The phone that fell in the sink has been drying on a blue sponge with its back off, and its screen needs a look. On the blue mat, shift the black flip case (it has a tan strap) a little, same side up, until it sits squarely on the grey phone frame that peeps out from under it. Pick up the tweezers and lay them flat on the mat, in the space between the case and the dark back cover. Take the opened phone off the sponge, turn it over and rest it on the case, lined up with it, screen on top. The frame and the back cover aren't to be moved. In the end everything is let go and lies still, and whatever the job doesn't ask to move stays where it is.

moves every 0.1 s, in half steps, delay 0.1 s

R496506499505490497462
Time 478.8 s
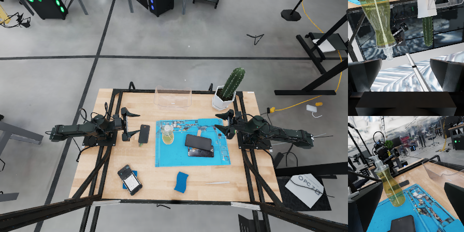C566 R560682324403503525525536590080 L457685324599499513487482597080

R493512496509480492462
R488520493515472489474
R486520491516468487493
R485520493517466489500
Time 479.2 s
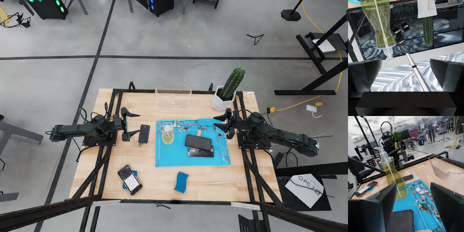C566 R558684323401508512514529595043 L457685324599499513487482597080

R486520491517466489500
R488520493517466489500
R487520494516468487500
R487522494516468487500
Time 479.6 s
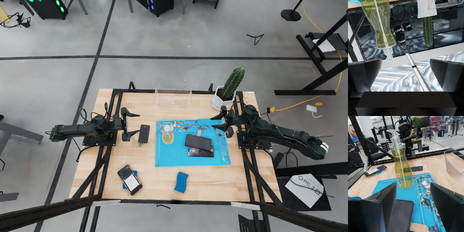C566 R556688322402516490493517598043 L457685324599499513487482597080

R487522494519468487500
R488522495517468486500
R490522494516468487500
R488520495516468487500
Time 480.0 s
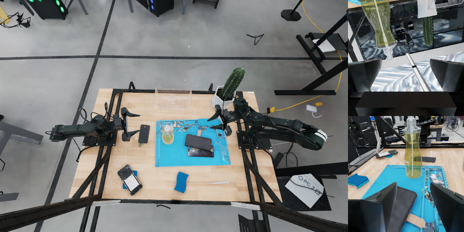C566 R553693322408528471473508596043 L457685324599499513487482597080

R488522495516468487500
R488520495517466489500
R490522494517466489500
R488522493516468487500
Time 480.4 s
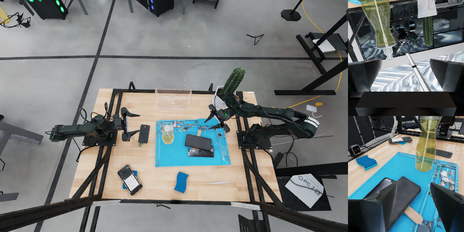C566 R551697321419539455452501588043 L457685324599499513487482597080

R490522494516468487500
R488522495519468487500
R488522495519468487500
R490522497516468487500
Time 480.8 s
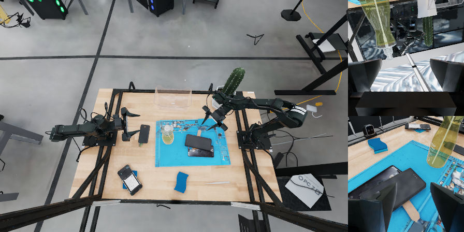C566 R548701320435551444433496574043 L457685324599499513487482597080

R491520495516468487500
R490520497517466489500
R490524494517468486500
R492532494517468486500
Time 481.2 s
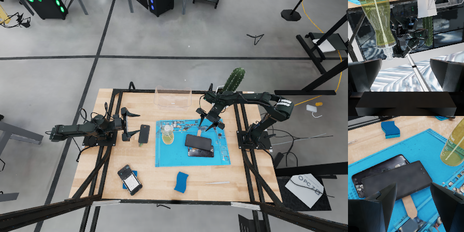C566 R546706319453562437418495557043 L457685324599499513487482597080

R492538494517468489500
R496542492515470489500
R498540493513476490500
R500534494511482491500
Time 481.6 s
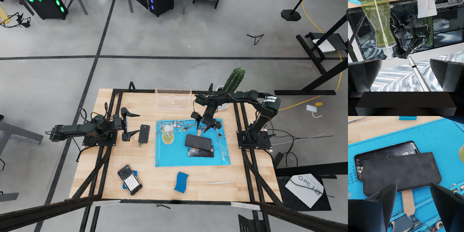C566 R545713318472572437407497537043 L457685324599499513487482597080

R500524494507488495500
R500520497505490497500
R501518496504490495500
R500516497504492495500
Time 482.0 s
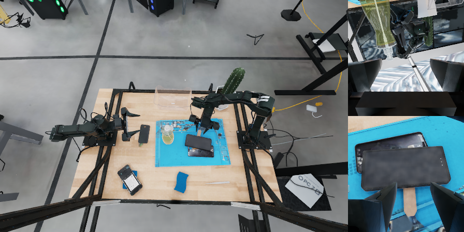C566 R545718317480576438404499529043 L457685324599499513487482597080

R501512498503494497500
R501510498503494497500
R501510498503494497500
R500510497504494498500
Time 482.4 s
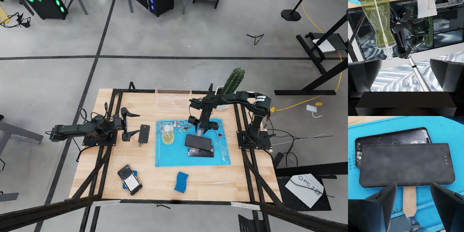C566 R544720317485578439403500524043 L457685324599499513487482597080

R500512497
R500508497
hold
hold
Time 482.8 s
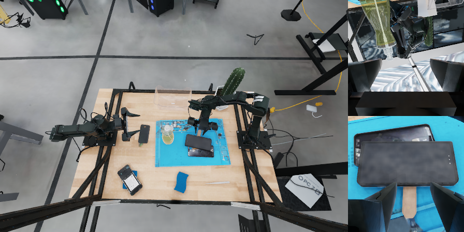C566 R544722317486579440402500522043 L457685324599499513487482597080

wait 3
R502504501507500498500
R502508504517498496500
R503508505519498495500
R500508506519500495500
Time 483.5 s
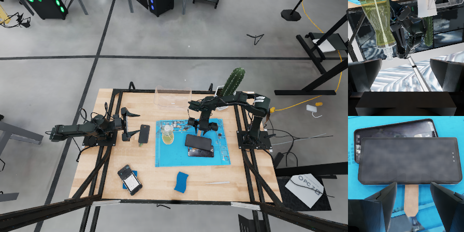C566 R545723317489583445402501521043 L457685324599499513487482597080

R503510505519500495500
R503510505519500495500
R502510507519500495500
R502508507519500495500
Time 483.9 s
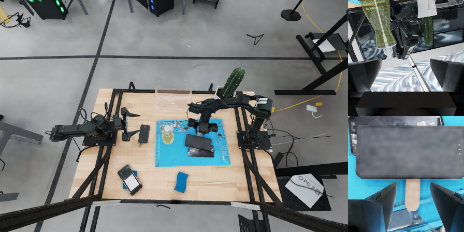C566 R546725318492590456402501521043 L457685324599499513487482597080

R500508506519500495500
R500508506519500495500
R500510506521500497500
R502510504521500497500
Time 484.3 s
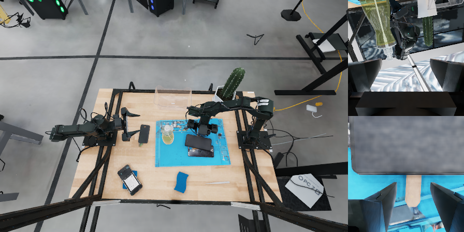C566 R546727319495595469402502521043 L457685324599499513487482597080

R500508506521500497500
R499508504522500495500
R500510503522500495500
R502510501521500494500
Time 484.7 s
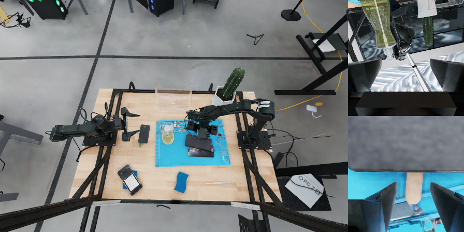C566 R546729319498599483402502520043 L457685324599499513487482597080

R500510503521502494500
R499508504522502495500
R499510502515500497500
R500510500508500499500
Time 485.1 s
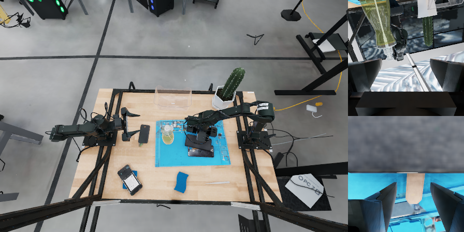C566 R546730320502600498402503521043 L457685324599499513487482597080

R500510500
R499510502
R498510499
R500500500
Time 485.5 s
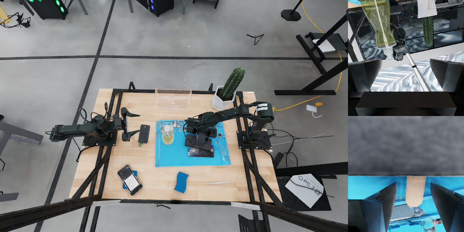C566 R546732319502600500402502521043 L457685324599499513487482597080

R500500500
R499500502
hold
R497500500500500500490
R500498500500500500490
R500500500500500500469
R500500500502500501475
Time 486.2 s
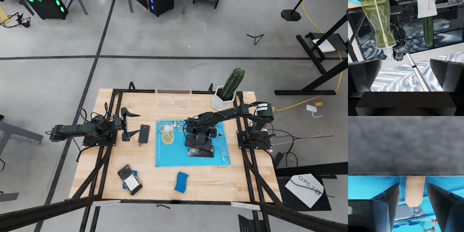C566 R546732319502600500402502521030 L457685324599499513487482597080

R500500500500500500485
R500500500500500500487
R499498502500500500487
R500500500500500500487
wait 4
R502490491500496500490
R503480484502494501490
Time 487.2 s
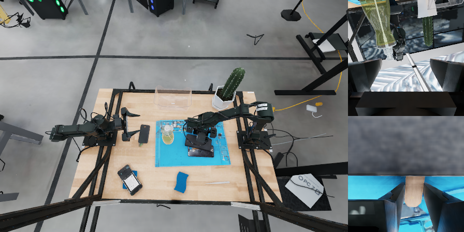C566 R546732319502600500402502521023 L457685324599499513487482597080

R503486471504490501490
R500496466504488501490
R503502466506486500490
R502500473503488500490
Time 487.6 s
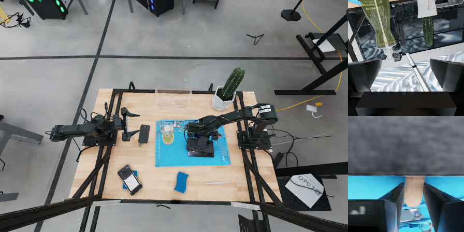C566 R547730314502600503401501513023 L457685324599499513487482597080

R501500483503494500490
R499500486502496501490
R502502486502496501490
R500502487502494501490
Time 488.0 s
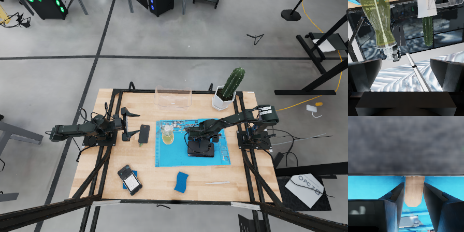C566 R547730310502600505400501508023 L457685324599499513487482597080

R501502490
R499502492503496500490
R501504490
R499502492502496501490
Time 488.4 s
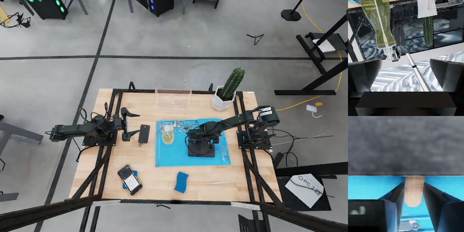C566 R547730308501600506400501505023 L457685324599499513487482597080

R500502494
R500500497500500500516
R500500500500500500516
R499500502500500500513
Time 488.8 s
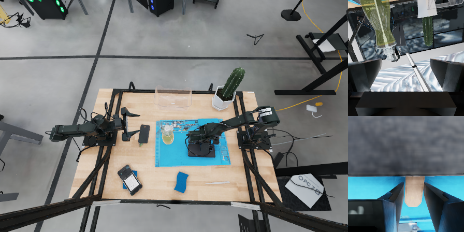C566 R547731307501600507400501504030 L457685324599499513487482597080

hold
hold
hold
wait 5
R504464495500498500481
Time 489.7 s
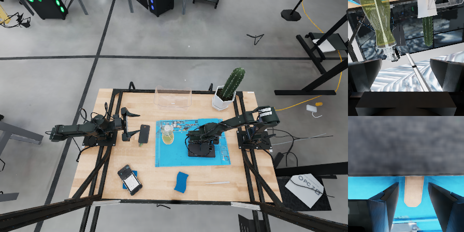C566 R547731307501600506400500504037 L457685324599499513487482597080

R505428494500496500481
R513440472502480501487
R519474453503466503500
R522494443503460503500
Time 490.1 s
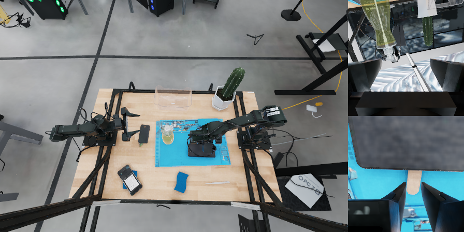C566 R549721303500600507400500495019 L457685324599499513487482597080

R522498443503460503500
R522500443504460501500
R522500443503460503500
R523500444503460503500
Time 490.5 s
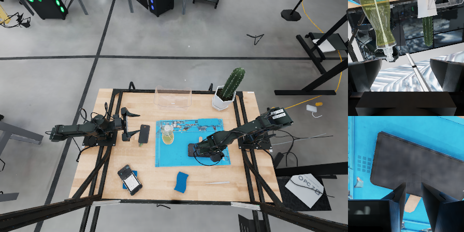C566 R553721292497600508405499468019 L457685324599499513487482597080

R521500444503460503500
R522500443505460504500
R522500443505460504500
R522500443503460503500
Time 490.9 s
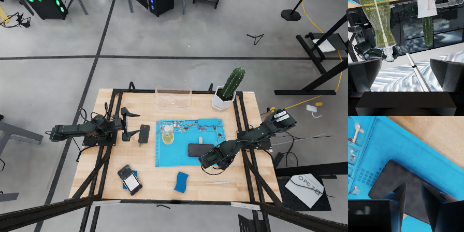C566 R558721281492599508418498443019 L457685324599499513487482597080

R522500443503460503500
R522500443503460503500
R520498441503460503500
R520498441503460503500
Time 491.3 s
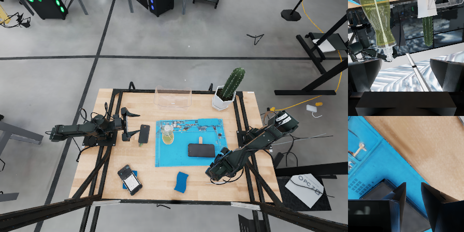C566 R562721269489599507437499423019 L457685324599499513487482597080

R521498444505460504500
R522500443503460503500
R520498441502460504500
R522498440502460504500
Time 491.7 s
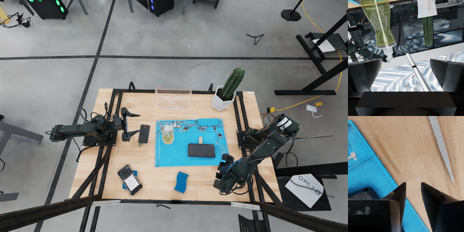C566 R566721258485599506460499408019 L457685324599499513487482597080

R519498446503462503500
R513500466502476501500
R508504472502478501500
R510506472503476503500
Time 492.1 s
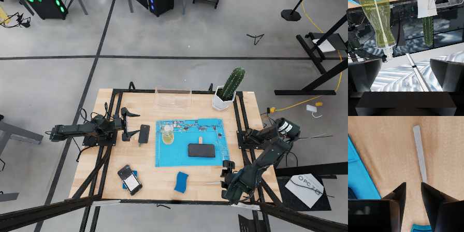C566 R569721249483599503482500402019 L457685324599499513487482597080

R510508472503476503500
R506506484502486501500
R501510493500488500500
R500512497499490502500
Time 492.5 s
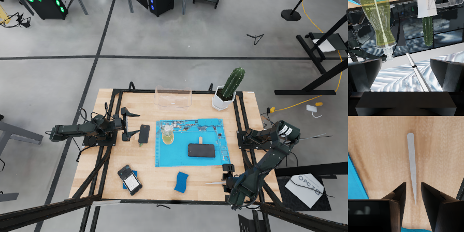C566 R571722245482598502495501400019 L457685324599499513487482597080

R501514498500490503500
R500512500502492501500
R498510499502492501500
R500510497500492500500
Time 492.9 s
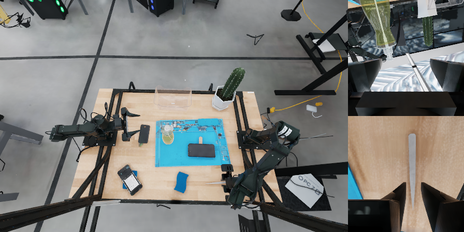C566 R571725245481598501501501400019 L457685324599499513487482597080

R500510500500492500500
R500510500502494501500
R501506498
hold
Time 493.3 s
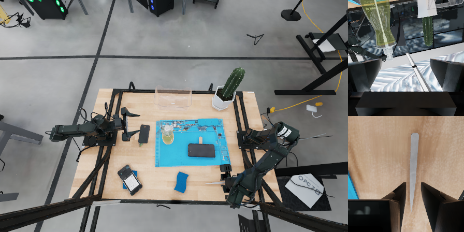C566 R571726245481598500506502400019 L457685324599499513487482597080

hold
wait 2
R499504502
R500506500
R502510501
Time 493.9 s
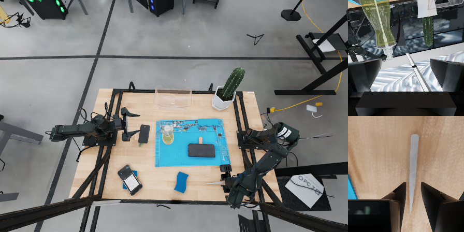C566 R571727245480598501506502400019 L457685324599499513487482597080

R500508500
R500510500
R500510500
R500510500
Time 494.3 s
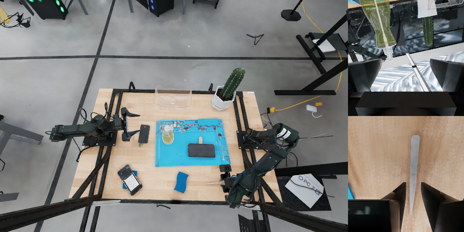C566 R571729245480598501506502400019 L457685324599499513487482597080

R500510500
R500510500
R500510500
R500510500
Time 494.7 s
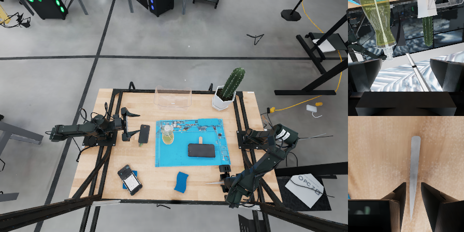C566 R571731245480598501506502400019 L457685324599499513487482597080

R502510501
R502510501
R500510500
R500510500
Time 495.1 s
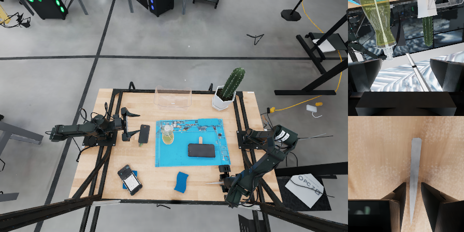C566 R571732245480598500506502400019 L457685324599499513487482597080

R500500500
R500500500
R501500498
hold
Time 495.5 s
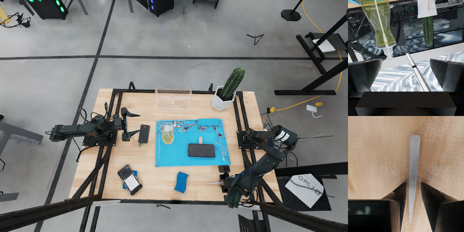C566 R571732244480598501506502400018 L457685324599499513487482597080

R502500501500500500495
R500498500499500502495
R500500500500500500483
R500500500500500500486
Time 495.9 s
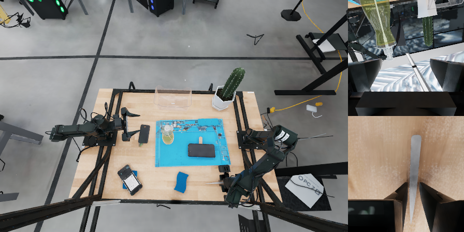C566 R571732245479598501506502400012 L457685324599499513487482597080

R500500500500500500492
R500500500500500500492
R500500500500500500492
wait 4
R502464501
R500428503
R482428519500514500492
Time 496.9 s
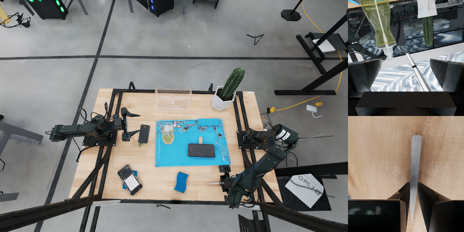C566 R571728245480598501506502400009 L457685324599499513487482597080

R463448534500528500492
R449474546500538500492
R446492546500538500492
R446500546499538502492
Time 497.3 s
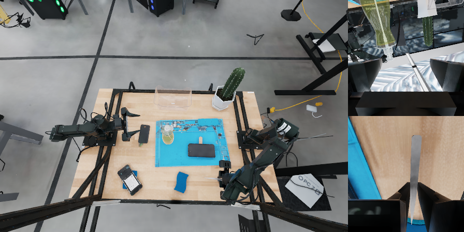C566 R564719251481598505487502401009 L457685324599499513487482597080

R445500547499538502492
R445500547500540500492
R445502547498540499492
R446500549498538499492
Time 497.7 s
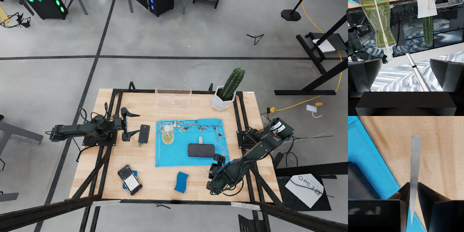C566 R553720260482598509461502408009 L457685324599499513487482597080

R447500547500538500492
R446500546500540500492
R447500547500540500492
R445500547499538502492
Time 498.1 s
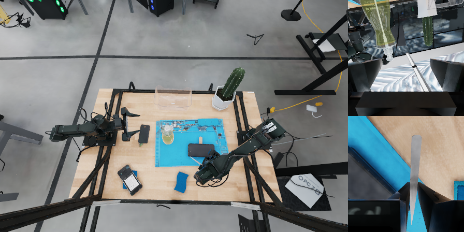C566 R543720270486598514437502422009 L457685324599499513487482597080

R446502549500540500492
R445500547500540500492
R445500547500540500492
R446500549500538500492
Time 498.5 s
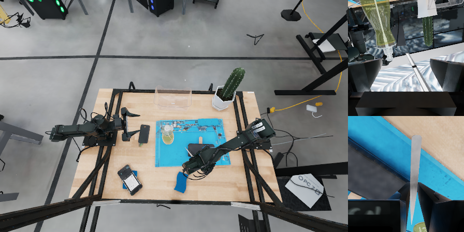C566 R532721279490598517419502442009 L457685324599499513487482597080

R445500547499538502492
R445500547499538502492
R446500546500538500492
R467500530500524500492
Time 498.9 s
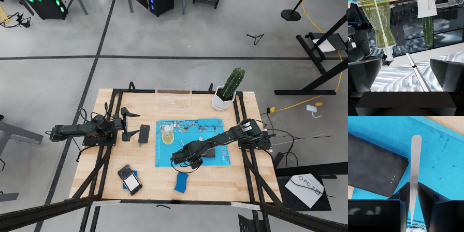C566 R521721288495598519406502465009 L457685324599499513487482597080

R476508522500518500492
R475516521500518500492
R474518522500518500492
R484520513500510500492
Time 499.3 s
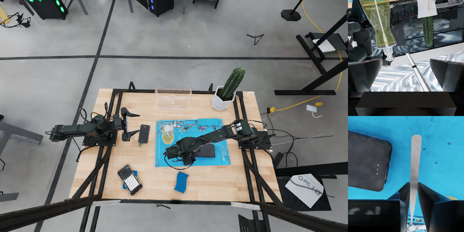C566 R515723293498598520402502480009 L457685324599499513487482597080

R493522502
R498522499
R500516500
R499514502
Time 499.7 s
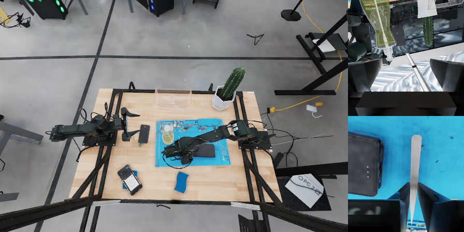C566 R514728294499598520402503483009 L457685324599499513487482597080

R499510502
R500510500
R497510500
R497510500
